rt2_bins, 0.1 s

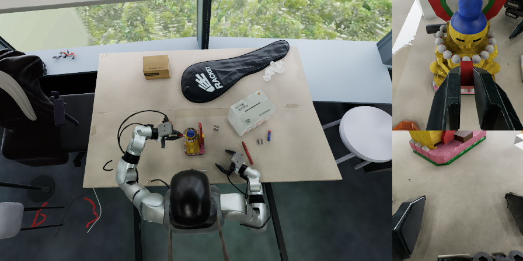R 214 -148 18, 59 74 -33, 75 -65 -12, 82. L 301 47 142, 5 -86 -50, -100 -5 -2, 11. Camera 3 -15 1039, 33 -2 -94, -6 -100 0

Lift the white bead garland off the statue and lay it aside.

0 128 128 128 128 128 128 0 128 128 136 127 128 128 255
